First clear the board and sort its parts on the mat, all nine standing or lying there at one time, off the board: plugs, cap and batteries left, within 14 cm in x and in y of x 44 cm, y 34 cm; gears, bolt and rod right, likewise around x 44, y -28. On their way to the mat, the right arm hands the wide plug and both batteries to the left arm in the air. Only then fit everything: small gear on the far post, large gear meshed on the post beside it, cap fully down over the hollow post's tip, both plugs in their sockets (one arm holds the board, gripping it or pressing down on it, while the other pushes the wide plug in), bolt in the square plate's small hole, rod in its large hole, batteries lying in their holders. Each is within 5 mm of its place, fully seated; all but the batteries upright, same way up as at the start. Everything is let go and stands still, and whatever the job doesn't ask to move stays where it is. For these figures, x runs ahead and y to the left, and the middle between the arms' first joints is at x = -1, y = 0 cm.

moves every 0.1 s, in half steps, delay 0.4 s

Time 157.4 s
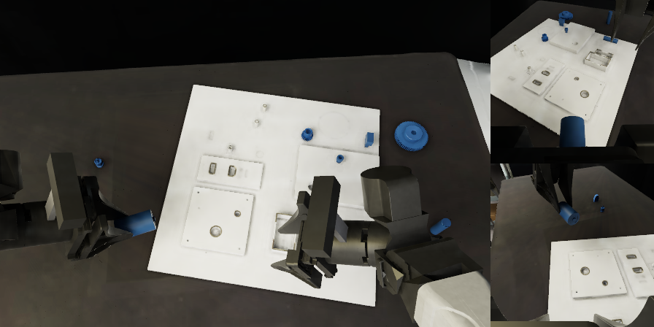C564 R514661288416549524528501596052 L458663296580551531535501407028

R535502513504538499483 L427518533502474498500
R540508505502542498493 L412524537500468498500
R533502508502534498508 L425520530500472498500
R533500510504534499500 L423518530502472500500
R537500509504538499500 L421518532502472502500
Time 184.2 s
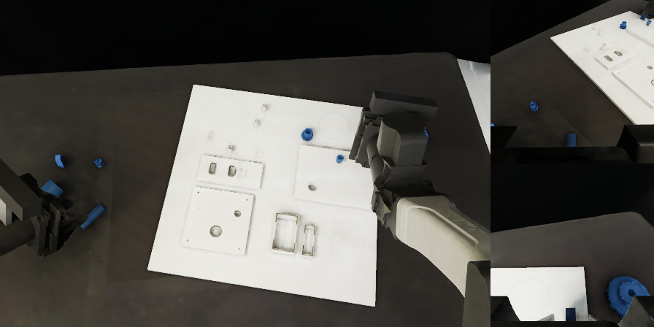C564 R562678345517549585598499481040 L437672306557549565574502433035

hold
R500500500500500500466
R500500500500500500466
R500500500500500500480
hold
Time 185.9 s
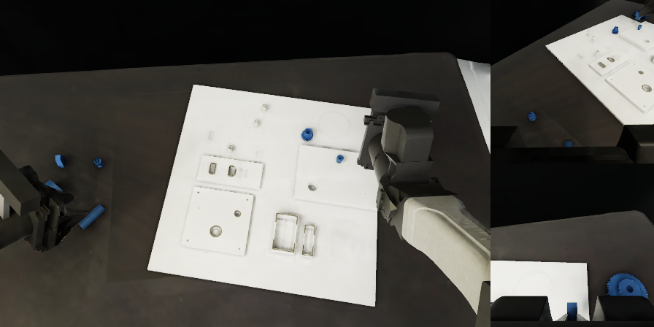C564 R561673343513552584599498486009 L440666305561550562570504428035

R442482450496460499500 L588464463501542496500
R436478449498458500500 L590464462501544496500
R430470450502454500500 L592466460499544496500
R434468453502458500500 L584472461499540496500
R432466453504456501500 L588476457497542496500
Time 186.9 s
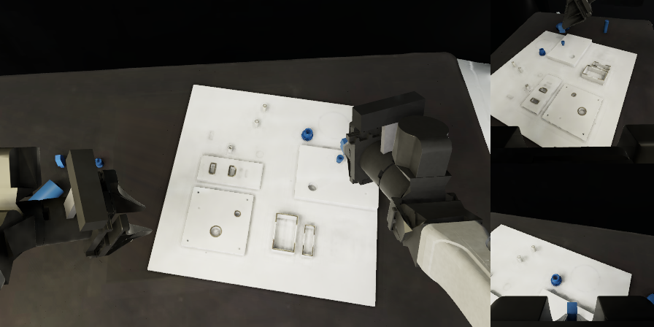C564 R544664331474551582595498531009 L471656294582550527527506404035

R413472428500438500500 L538502469490520497500
R413472426500438500500 L519504476490510497500
R413472424502436500500 L513506482492508497500
R415468424504436501500 L512504483492506497500
R415462426504438501500 L514504486492506497500
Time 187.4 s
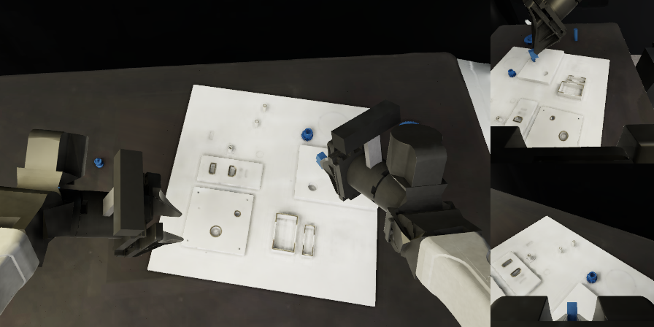C564 R532662322451551571582499557009 L482653290586550511509506401035

R417456430506438503500 L512504487494506497500
R418450435508438503500 L511504491496504497500
R419448439508438503500 L506500497
R422454437506440503500
R442466450504456503500
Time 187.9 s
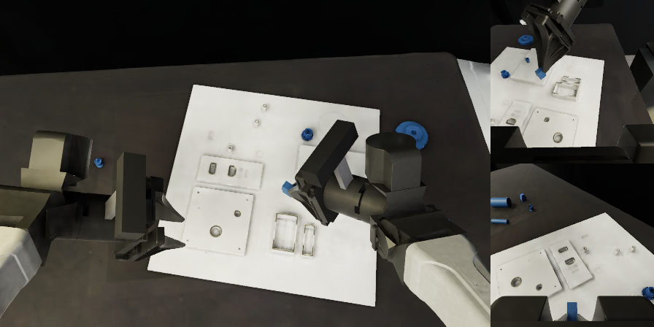C564 R518664309429553547555501583009 L482654288586550508507503400035

R450480451500460500500
R458488454496462499500
R453486457498462500500
R462482465500470500500
R468482467500476500500
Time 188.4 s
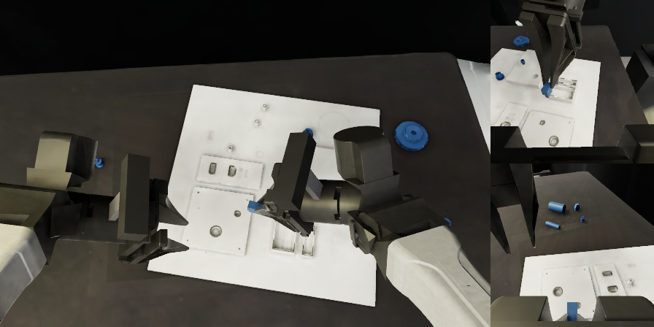C564 R506658300417550524527497596009 L483654288587549506506502400035

R471482472498478500500
R473480476498480500500
R473480478500480500500
R475480476500482500500
R475482478500484500500
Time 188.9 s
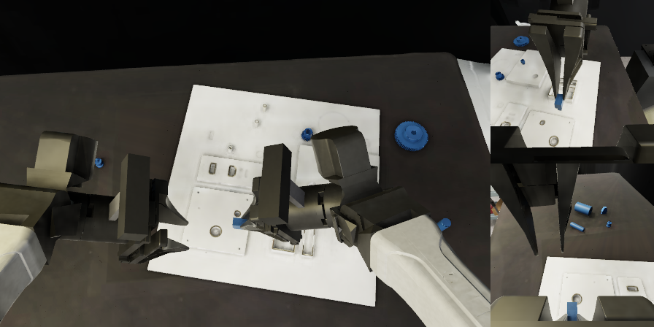C564 R500659295414550510510498599009 L483654288587549506506502400035

R475482478498484502500
R480482483498486502500
R483482488500490502500
R487482490500494500500
R489480490
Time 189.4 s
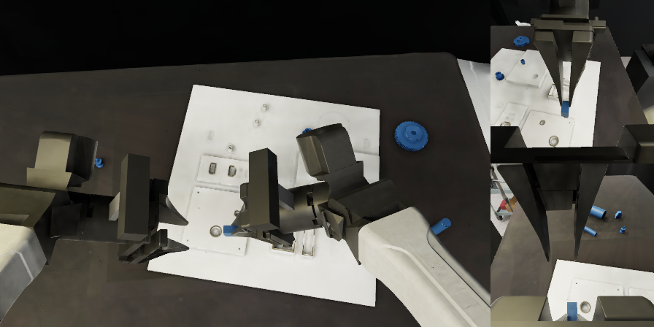C564 R497658292414551502501498600009 L483654288587549506506502400035

R489480490
R489480492
R491482495
R494486497
R500492498
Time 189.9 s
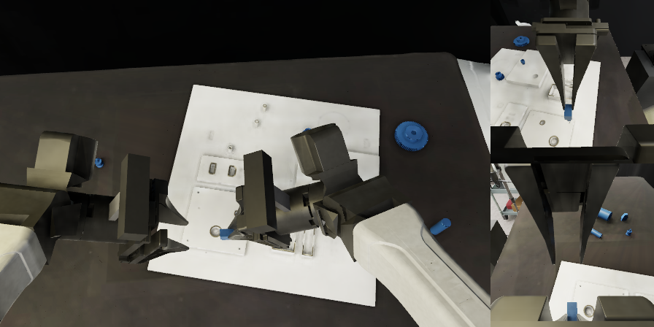C564 R496658291414550499498499600009 L483654288587549506506502400035

R502494500
R500496500
R500494502
R500494502
R500496502
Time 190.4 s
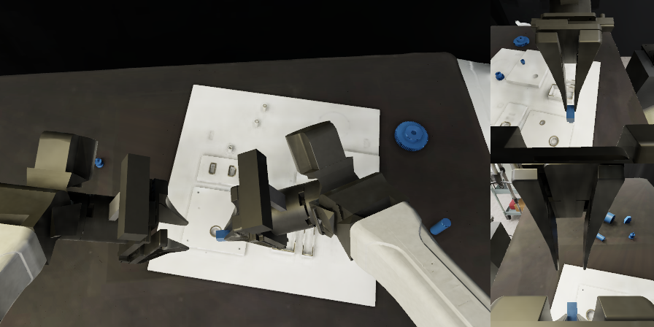C564 R495657290414551497497500600009 L483654288587549506506502400035

R500496502
R500496502
R500496502
R500496502
R500496502
R500496502 L512502500
R500496502 L522506501
R500496502 L532508500
R500496502 L534514501498500502500
R500496502 L520516501
L514522500496498503500
L510526499495496505500
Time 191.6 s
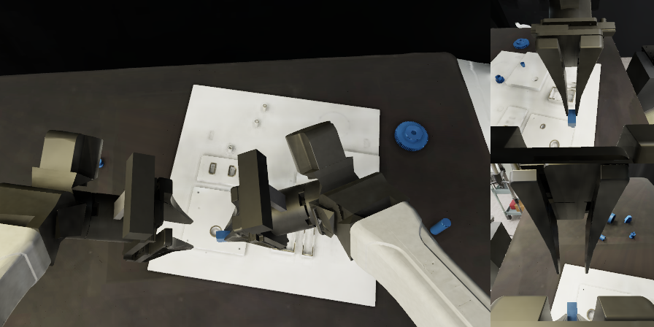C564 R495657290414551497497500600009 L487653288588548506505504400035

L512528500495496505500
L508528497495498505500
L507530495493496505500
L505532495493496505500
L507532493493496505500
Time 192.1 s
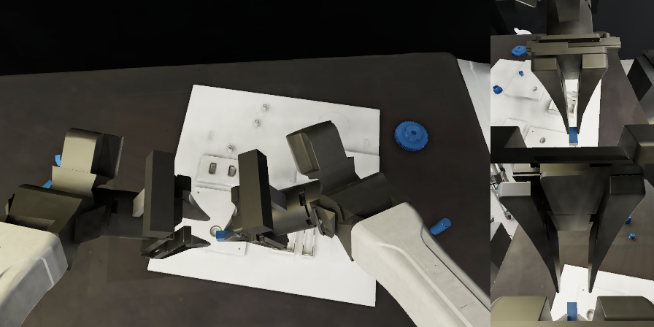C564 R495656290414551497497499600009 L492652289588547506504505400035

L509534491493498507500
L503532492493498507500
L497532494493496507500
L493530495493496507500
L491528495493496505500
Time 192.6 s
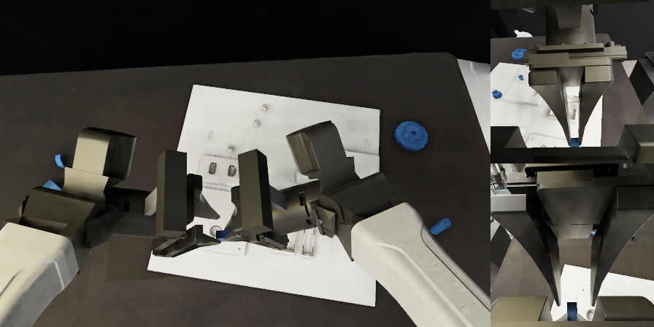C564 R495656290414550498497499600009 L496653289588546506503505400035

L491528493493498505500
L491528491493498505500
L491524491493498505500
L493518493496498503500
L496508497
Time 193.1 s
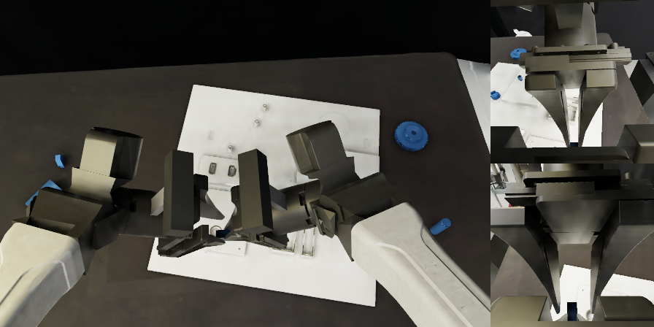C564 R495656290414550498497499600009 L496653290588547506504505400035

hold
hold
hold
L500498502500500500471
L498498502500500500471
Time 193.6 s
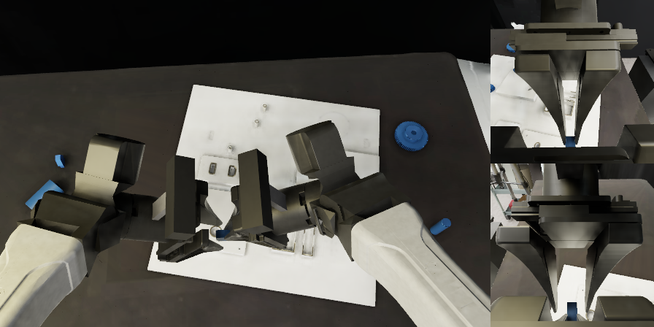C564 R495656290414550498497499600009 L495657288587549505504502400035

L500498502500500500485
hold
hold
hold
hold
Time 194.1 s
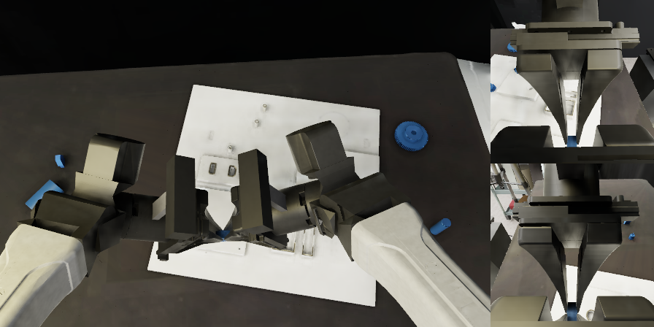C564 R495656290414550497497499600009 L495657289587549505505503400009

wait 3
R500500502500500500523
R500500502500500500523
R500500500500500500517
L500494498
L500492498
L500492500
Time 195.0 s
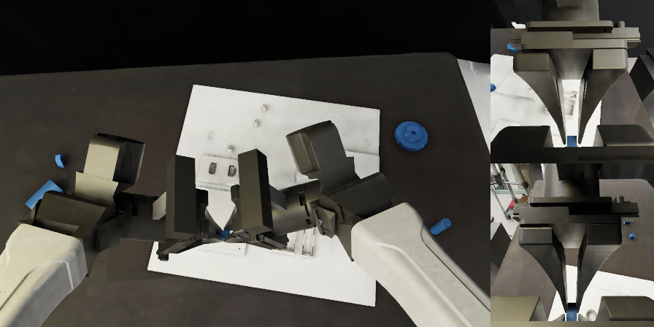C564 R495656290414550498497499600035 L495657289587549505505502400009

L500492500
R520502501 L480492499
R540502501 L460492497
R556506505498504500500 L434496495502498498500
R571508510494510499500 L416498495
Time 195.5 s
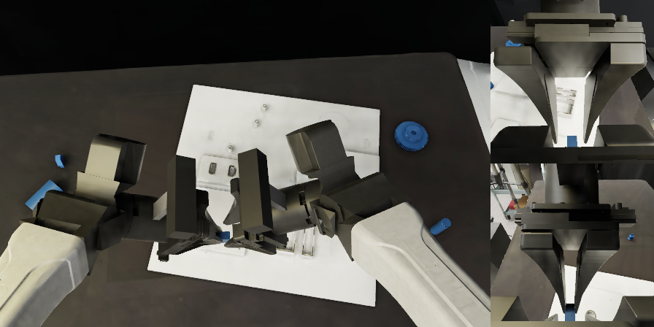C564 R495656291414550498497499600031 L495658288587550505505501400009

R570508507492512499500 L414498493504498497500
R554510507490516497500 L417502487504498497500
R537514507486522496500 L421506487504496497500
R529520510486526496500 L421510487504494497500
R525522509487524494500 L441510486503496496500
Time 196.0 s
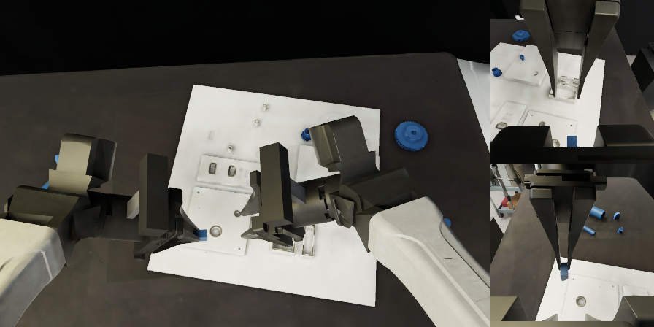C564 R502656295414551503501495600031 L485659289586551507508500400009

R530528518487528494500 L442516484501496496500
R531530524487532492500 L438522484501494496500
R534534529487538492500 L425528484499492496500
R531532522489532492500 L439530486497492496500
R531530524489532492500 L442534484495494495500
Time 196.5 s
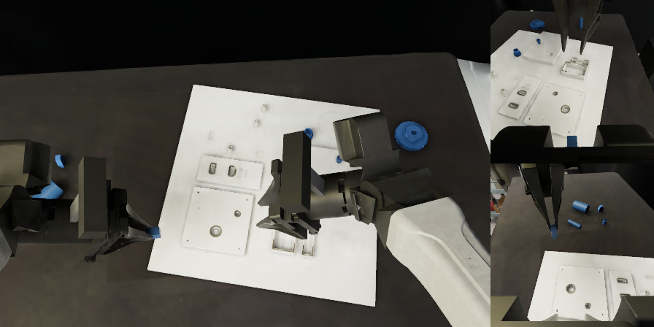C564 R508656299415551512513498599031 L467660290585551515515503401009

R532528529489534492500 L439532486497494496500
R536532533489538492500 L429532488499492496500
R533534525489532492500 L441522492501492496500
R533538523487534492500 L440518498503492496500
R533540525487536494500 L435516501504494499500
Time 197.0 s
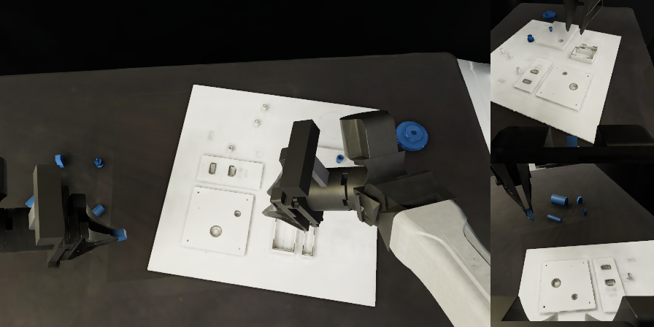C564 R511658305420554524529500596031 L453664290583551521522503403009

R536544529485538494500 L423520502504492499500
R533544523487532494500 L436518499502492498500
R535546525485534494500 L438520498502492498500
R537552527483538492500 L436522497502492500500
R540558532481542491500 L423528500500490500500
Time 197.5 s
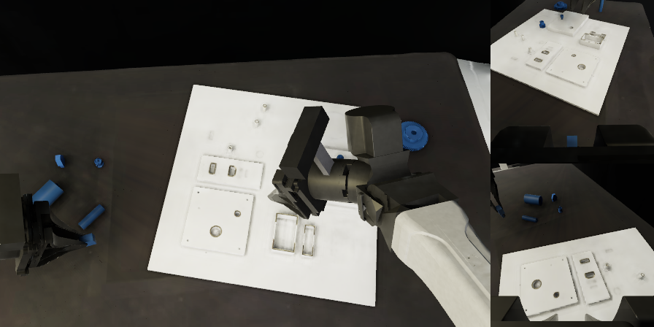C564 R514659312426556537545500589031 L438668291582551528531502405009

R545564542479548491500 L430544497500490500500
R550568551479554491500 L446558495
R553566560481558489500 L475562493
R556556566483562490500 L488564496
R555546572487564490500 L492546499503502504500
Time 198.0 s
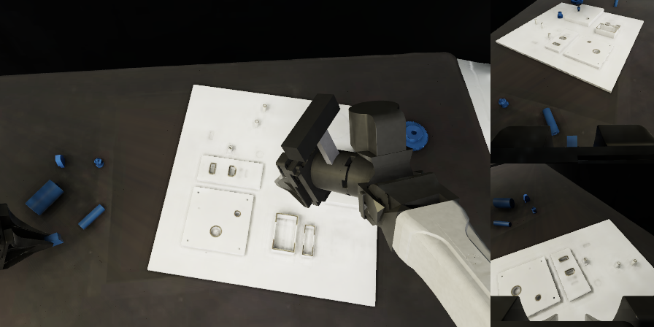C564 R518660318436559549561500579031 L424672292579550535539503408009

R553544572487564490500 L492534499505500507500
R544542550489548492500 L492528497503500506500
R541546540487544494500 L494524497
R538548533487540494500 L492522497
R536548535487540494500 L494522497
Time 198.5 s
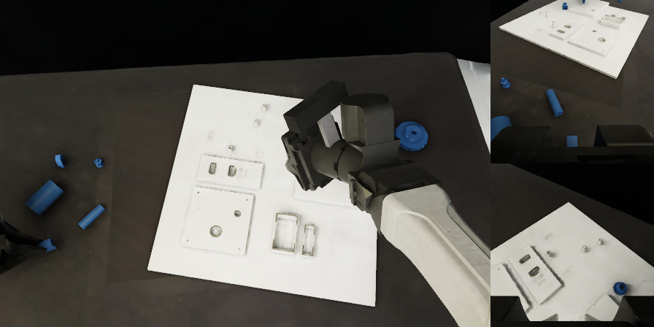C564 R524666329457565562583501556031 L422678291580549534539500408009

R531546524487532494500 L495518495
R528546516487528494500 L494514497
R525546511486524496500 L494508499
R525548509484524496500 L496504499
R523550507484522496500
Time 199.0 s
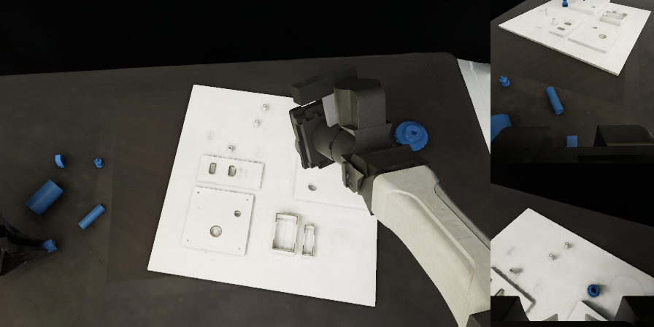C564 R529668337472567569593499538031 L422680291580550535539502408009

R524552505482522496500
R524554503483522494500 L503500496
R521554497482518496500
R518556488480514495500
R514554484480510495500
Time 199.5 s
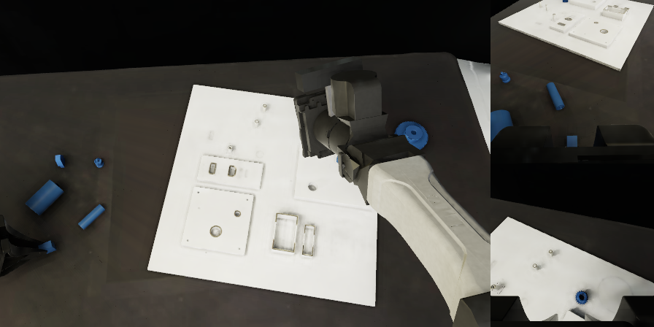C564 R531667341480567572596498529031 L421681291579551535539503408009

R512554483482508496500
R512552483482506496500
R510552483482506496500
R508548483482504498500
R508532487488504498500
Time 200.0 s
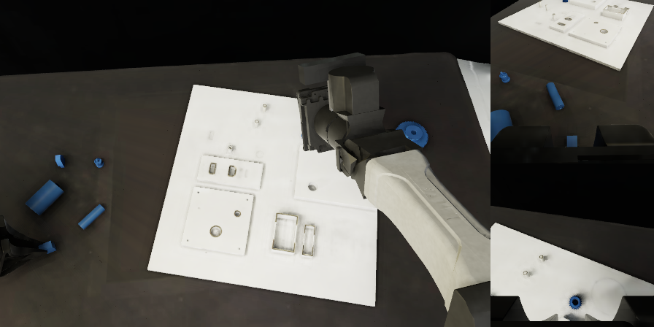C564 R533668344485567573597498523031 L421681291579551535539503408009

R505510495
R502496502
R501492504
R501492504
R501494504
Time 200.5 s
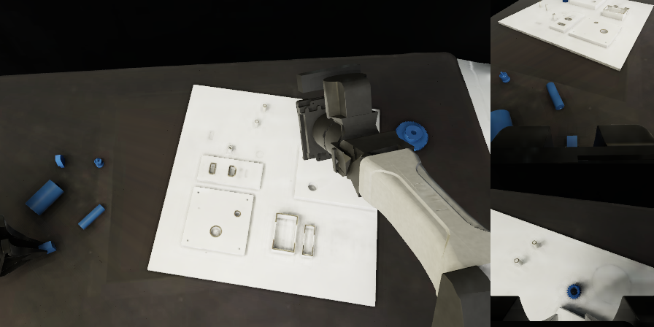C564 R534675341488573567598498520031 L421681291579551535539503408009

R499494504
R500494502
R500494502
R500494502
R500494502
R500494502
R502494502 L502500500500500498533
R500494502 L502500500500500498533
R500494502 L500500500500500498524
R500494502
R500494502
R500496502 L502496500
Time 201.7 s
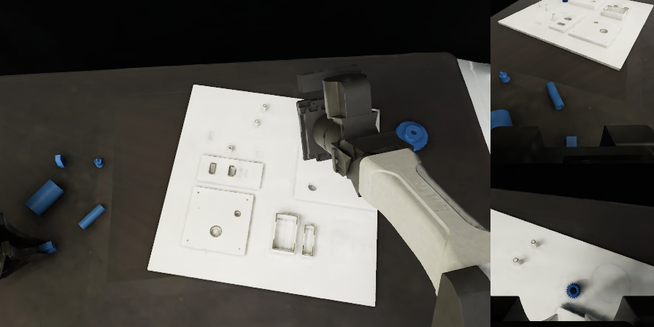C564 R534675341488573567598498520031 L421682291579551535539503408028

R500496502 L502496500
R497494520 L502482500
R495494538 L502468500
R491500551 L502454502
R492524547 L499442508
R497554522486500496500 L494440511506500503500
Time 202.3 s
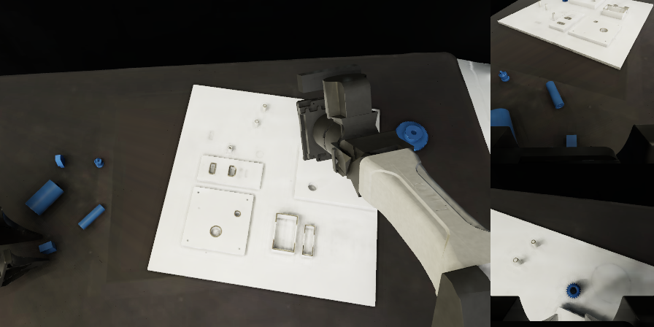C564 R534675341488573567598498520031 L421682290579550535539503408042

R502570498480498495500 L494438511507500505500
R504570484480498495500 L497438510509500505500
R504564484484500496500 L496438512509500505500
R504558486486498496500 L494440513511500506500
R504560484486498496500 L494448513511500506500
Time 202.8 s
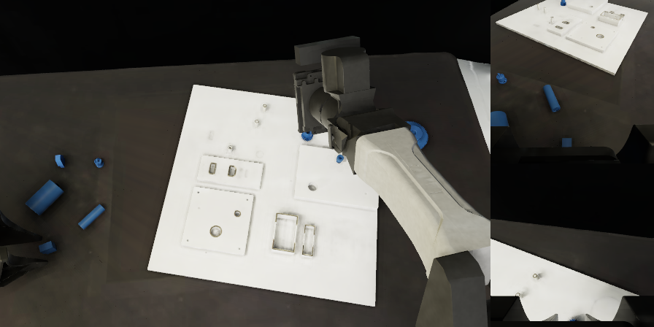C564 R532670352487567573598498520031 L421679289580550533539498408042

R504566484486498496500 L494456511511500506500
R504568482486498496500 L494458511511500508500
R505572480486498496500 L494460513511500508500
R505572480486498496500 L494460513511500508500
R504568482486498496500 L494460513511500508500
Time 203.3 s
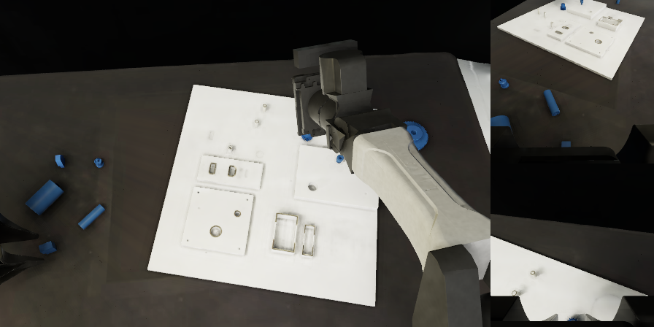C564 R532671352487568572598498520031 L421675289581549533539497408042

R504562484488498496500 L494466513509500505500
R504560484488498496500 L497480508506500503500
R504558484488498496500 L502494502
R504558484488498496500 L504504499
R504552484488500496500 L504504499
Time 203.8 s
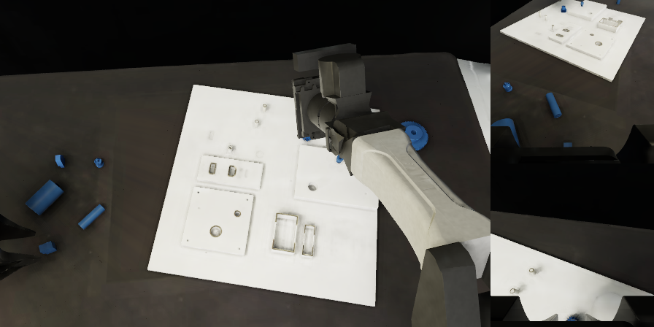C564 R532673352487569572598498520031 L421671290579550535539502408042

R504536488492500499500 L504504499
R501512496 L502504498
R500496502 L502504498
R499492504 L502504498
R497492504 L502504498
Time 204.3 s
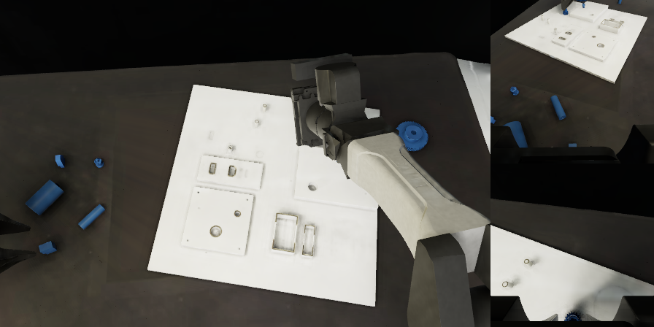C564 R532681349488573568598498520031 L420670291579550535539504408042

R499492504 L502504498
R498492502 L502504498
R498492502 L502504498
R500492502 L502504498
R500492502 L502504498
R498494502 L502504498
R498494502 L500504498
R500492502 L500504498
R502492502 L500504498
R502492502 L502504498
R502492502 L502504498
R502492502
R500492502
R500492502
R500492502
R500492502
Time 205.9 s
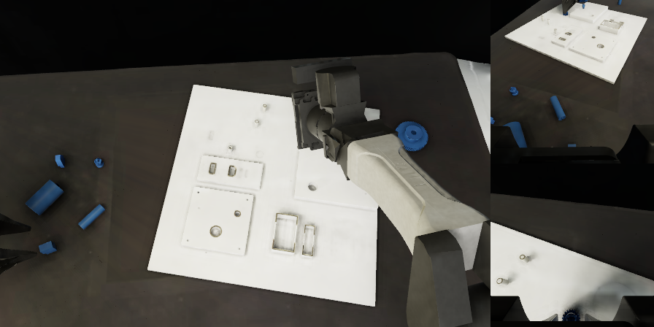C564 R533681349488573568598498519031 L421670291579550535539503408042

R500492502
R500492502
R500492502
R500492502
R500492502
R500492502
R500488502
R497484504
R498486502
R500490498
R501498494
R501500492
R501500492
R501500492
R501500492
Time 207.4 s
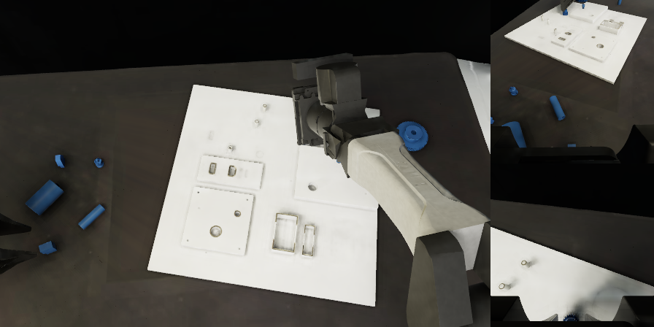C564 R533680351488572569598498519031 L421670291579550535539503408042

R501498494
R501498496
hold
hold
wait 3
R500500500500498500476
